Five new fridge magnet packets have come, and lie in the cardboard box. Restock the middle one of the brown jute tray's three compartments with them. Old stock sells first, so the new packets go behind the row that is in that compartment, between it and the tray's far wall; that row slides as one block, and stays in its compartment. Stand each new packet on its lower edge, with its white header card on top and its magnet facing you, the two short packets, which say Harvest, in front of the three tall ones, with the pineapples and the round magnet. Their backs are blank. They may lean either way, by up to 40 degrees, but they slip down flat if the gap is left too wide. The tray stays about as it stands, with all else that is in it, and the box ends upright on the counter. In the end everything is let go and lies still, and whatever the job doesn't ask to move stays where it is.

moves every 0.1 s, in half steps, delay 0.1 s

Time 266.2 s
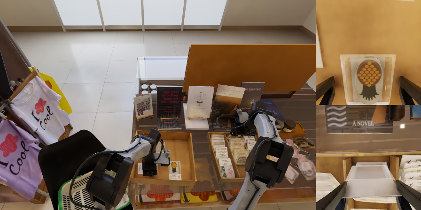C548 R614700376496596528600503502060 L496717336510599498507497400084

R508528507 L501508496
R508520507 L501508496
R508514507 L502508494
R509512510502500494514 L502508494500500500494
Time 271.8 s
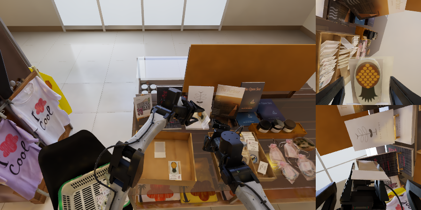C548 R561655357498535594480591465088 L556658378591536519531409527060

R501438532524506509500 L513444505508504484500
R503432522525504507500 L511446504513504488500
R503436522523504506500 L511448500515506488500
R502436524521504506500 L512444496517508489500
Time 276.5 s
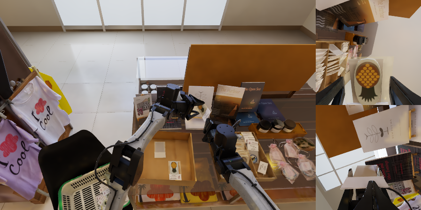C548 R561650365501526597476594475000 L556652383592530526525406522060

R499484502 L515494465493514495523
R499480502 L511496474494508498514
R501472498506498502500 L489502507497492503500
R501472498506500502500 L473504526498484506500
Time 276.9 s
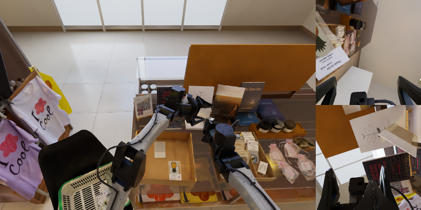C548 R560652366499528596476593473000 L563651374596527512524405521081

R503472499506500502500 L469506533500482506500
R525472479505500498500 L452500527500484506500
R544478461501500492500 L440492514500486506500
R546482472493498478500 L432490499503490510500
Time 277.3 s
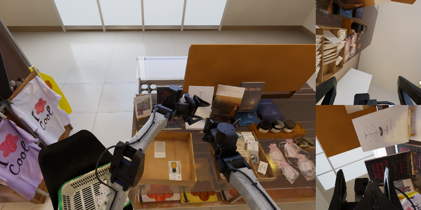C548 R565647363501525597475594476000 L555651377594529517524406525081

R531494496486492463500 L429488491509490512500
R518508521475486452500 L448510492513490522500
R518514532472484447500 L463536497515488529500
R522520534469484446500 L476556502517488536500
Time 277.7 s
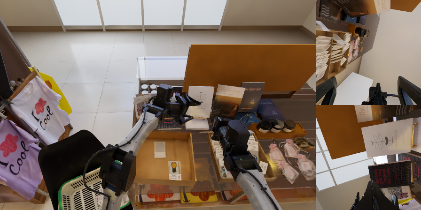C548 R570643366503532595493595468000 L547651376591535524530407522081

R523524530469482446500 L478572503515488542500
R524524528469482446500 L475568499514488543500
R526526527469480446500 L471562498516490544500
R528528527467478445500 L472558490517494547500
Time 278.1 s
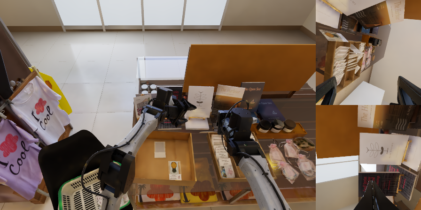C548 R575643371505542591517589458000 L542660378581549531545413521081

R531530526466476447500 L472554488517496547500
R532532524465474449500 L469552485517498547500
R532534522465472451500 L466552483514500548500
R533536521465470451500 L462550482514500548500
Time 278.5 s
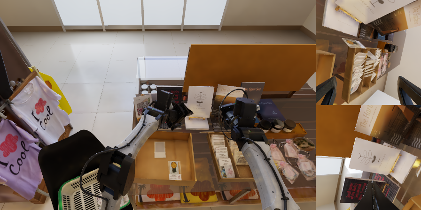C548 R580643375507551586536579450000 L538666376571561535558421518081

R533538521464470453500 L460548481514502548500
R534540517463468455500 L459548479512504549500
R535542515463466457500 L459544479512506549500
R536544511463464457500 L455542477510506548500
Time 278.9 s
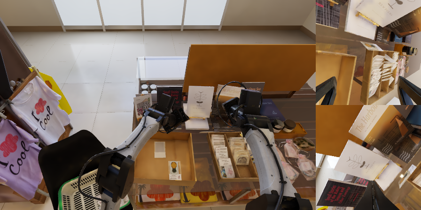C548 R587644380509560579557562446000 L533672374559571538572433514081

R536546511462462458500 L454540475509508550500
R535550509461460460500 L452538474509510550500
R538552507461460462500 L450536473509510550500
R538556501460458464500 L449534471507512550500
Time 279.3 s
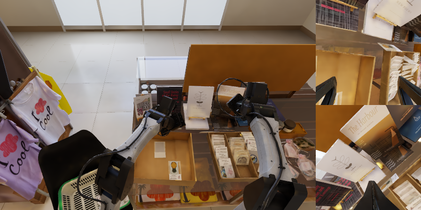C548 R595646383509570571576541450000 L525678371543581539586450509081

R539556499459456466500 L447530470507512551500
R538558495460454470500 L446526472505512551500
R539560493459452472500 L447526470505514551500
R536564488460450475500 L445526469503514550500
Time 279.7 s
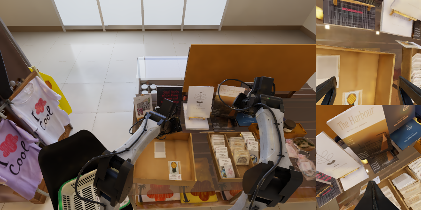C548 R602648384509577563588524458000 L520681369531586540593464505081

R535566485460448477500 L443524469502516552500
R534568483461446479500 L446536472502516552500
R533568480460446481500 L448550475501516549500
R532574476461444486500 L459568483500514540500
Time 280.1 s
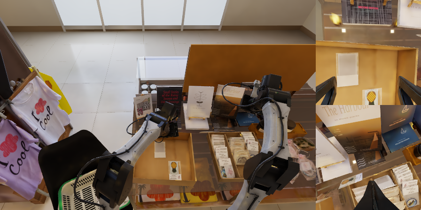C548 R611652384506584554597509475000 L513685365516591539599483499081

R530576470462444488500 L470576493501510532500
R517596472466454494500 L485576505505508521500
R503612475473464499500 L495578513507506515500
R489598483478474503500 L500562513507506511500
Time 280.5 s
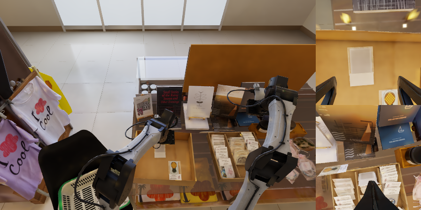C548 R616662381501590543600502494000 L509696363509593537600492497081

R488570491489482500500 L503560516505504510500
R495528502501488496500 L505566517503504510500
R494528500503492499500 L503574514500504511500
R494520498503492499500 L498580510500504513500
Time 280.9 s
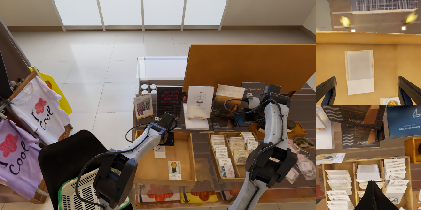C548 R616674379498593536600503498000 L510701365510591539599491496081

R492512497503492497500 L497574508497504514500
R494504498503494497500 L497558508500504513500
R493504495503494497500 L497552508500502513500
R493504495503494499500 L496552505500502513500
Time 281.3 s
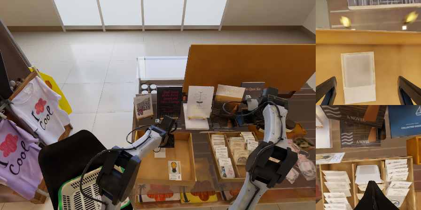C548 R616675380498593537600503499000 L510705366510591540599491495081

R492508493 L495558502497502514500
R492508493 L494562500495502513500
R493510491 L494562500495502513500
R492506493 L492558499495502513500
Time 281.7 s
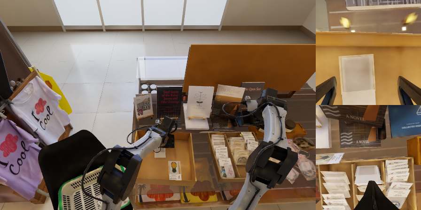C548 R616677379498593536600503499000 L511707366510591540599491495081

R494502494 L492550499497502514500
R494498494 L492546497497502514500
R492498493 L492544497497502514500
R492498493 L491542497495502513500
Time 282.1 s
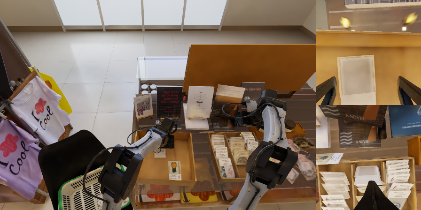C548 R616678379498593537600502499000 L511708367510591541599491495081

R493498491 L491542497495502513500
R494498494 L491542495495502513500
R495498496 L493536495496502511500
L497520497499502508500
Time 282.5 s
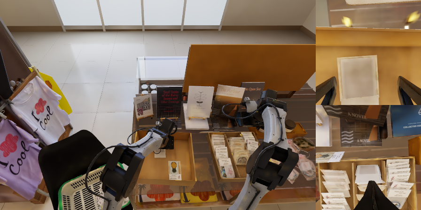C548 R615677379498593538600502501000 L510713366506592538600495495081

L501506498
hold
hold
hold
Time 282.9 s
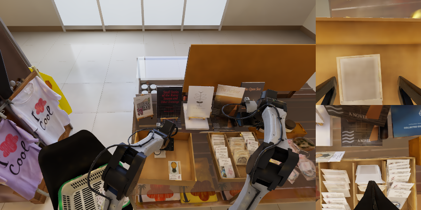C548 R615677378497593538600502502000 L510714366505592539600497494081

hold
R500502500498500499490 L502468501
L504438501
L506416502
R500502500498500499540 L506390500
R500502500498500499540 L503376492
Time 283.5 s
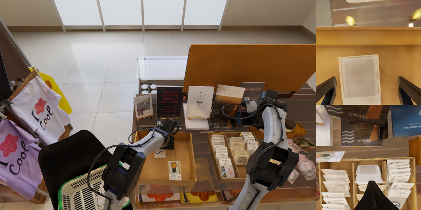C548 R615677378497593538600502502015 L511709367505592538600497494081

R500502500498500499540 L497372484
R500500500498500499540 L502364484503506499500
R500500500498500499540 L504364482504512499500
R500500500498500499528 L505382481502514501500
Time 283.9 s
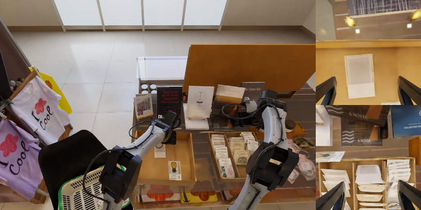C548 R615677378497593538600502502086 L512693367506592539600497491081

R502500501498502499512 L517412487506526502460
L530438494507538505460
R503504499 L544454501509546505466
R501508496 L556458510511550504485
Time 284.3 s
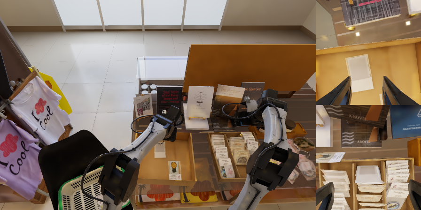C548 R615676379498592538600502502093 L515688367508591541597502478035

R501508496 L562468516512552502493
R501508498 L564484517509554503500
R500508500 L567494520511554504500
R500508500 L573490522515554501500
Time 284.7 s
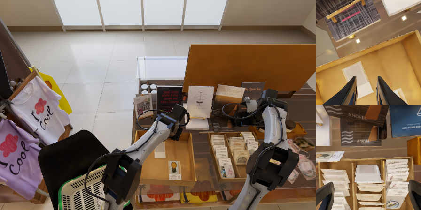C548 R615676378498593537600501501093 L523686369513590542589508455028

R500506500 L577482524517554500500
R500506500 L578476524520554499500
R500506500 L578476524520554499500
R500506500 L577478524520554499500
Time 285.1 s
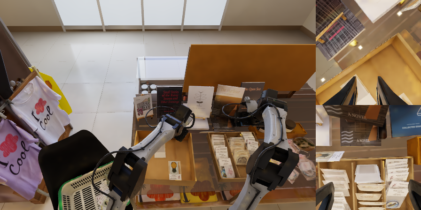C548 R615676378498593537600501501093 L531687371520587544574516435028

R500506500 L577480522522554499500
R500506500 L578480520522554499500
R500506500 L579478518523554500500
R500506500 L580476519523554500500
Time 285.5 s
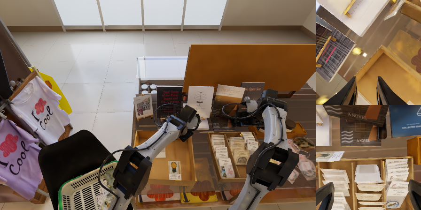C548 R615676378498593537600501501093 L541688374528584546553527419028

R499506502 L581474517523554500500
L580474514525554501500
L579476512526554499500
L578478509526552499500
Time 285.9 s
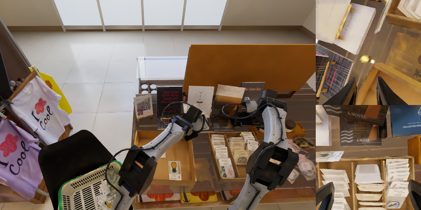C548 R615677378498593537600502501093 L550688375535581547530537412028

L579476510526552499500
L581474510528552500500
L580494514527548497500
L577512517523542496500
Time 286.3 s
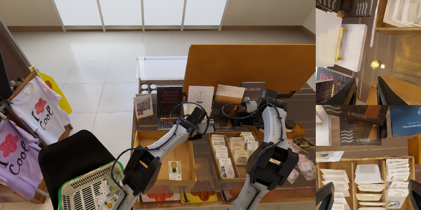C548 R615677378498593537600502501093 L558689376541578547511547412028

L560514516517530494500
L549516518512520491500
L541508517509514488500
L537506516507510488500
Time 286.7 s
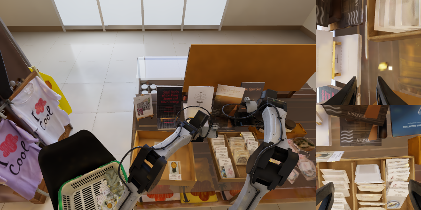C548 R615677378498593537600502501093 L563696377543577547501552414028

L536510513505508487500
L531500509502506488500
L531496509502506488500
L531494509500506487500
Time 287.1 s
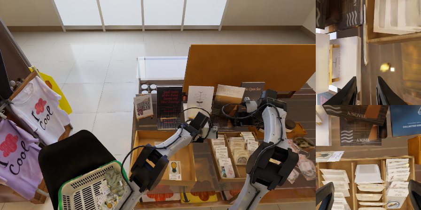C548 R615677378498593537600502501093 L564700379544577547500553415028

L534492512500506487500
L536490513502506488500
L534490512500506487500
L530492511500506489500
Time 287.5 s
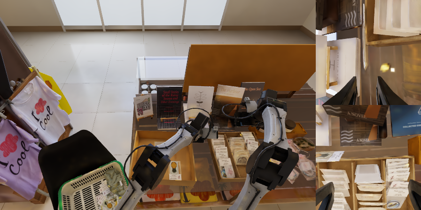C548 R615677378498593537600502501093 L566702381544576548500553415028

L529490508500506489500
L525488503500506489500
L522486499499506491500
L520484499499506491500
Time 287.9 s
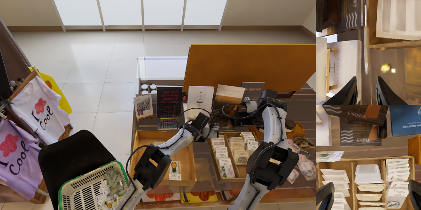C548 R615677378498593537600502501093 L567703382545575548500553415028

L520484499499506491500
L520484499499506491500
L518486498499504491500
L511492498498504493500
L507498498
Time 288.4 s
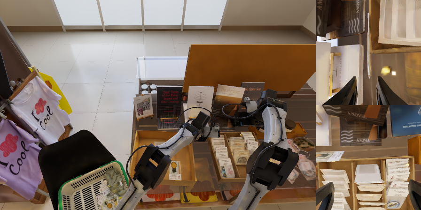C548 R615677378498593537600502501093 L569701381548574546500553415028

hold
hold
L501498504
L501496504
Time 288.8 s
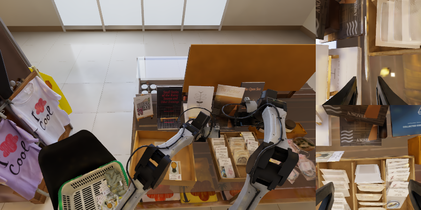C548 R615677378498593537600502501093 L570701381549574546500553415028

L499496504
L499498504
hold
hold
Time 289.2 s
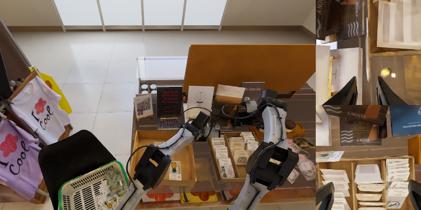C548 R615677378498593537600502501093 L570701381550574546500553415028

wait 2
L502510507
L509518512
L511526517
L512532515
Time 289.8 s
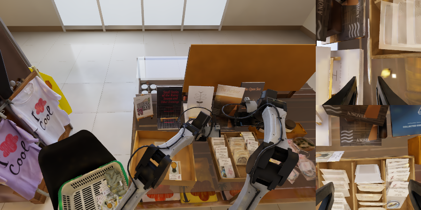C548 R615677378498593537600502501093 L571702383550573547500554416028

L510532514
L510530514
L505520508
L498516499496498505500
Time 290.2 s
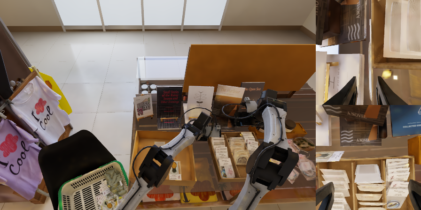C548 R615677378498593537600502501093 L574706386551571548501555417028

L492512493494498506500
L490510492494498506500
L489512494495498507494
L490516492494498506494
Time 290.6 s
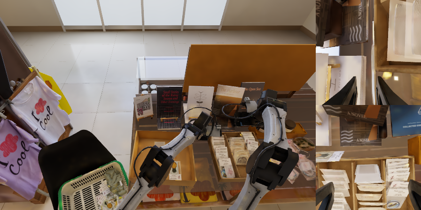C548 R615677378498593537600502501093 L574706386551572547501555416024

L489514494496498505489
L491512497497498503489
L494506498499498502490
L494506498499498502492
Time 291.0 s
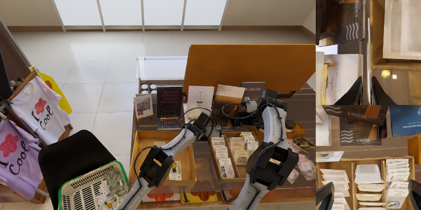C548 R615677378498593537600502501093 L574707386550573547500554416008

L497506497499500502494
L496506499497500501495
hold
hold
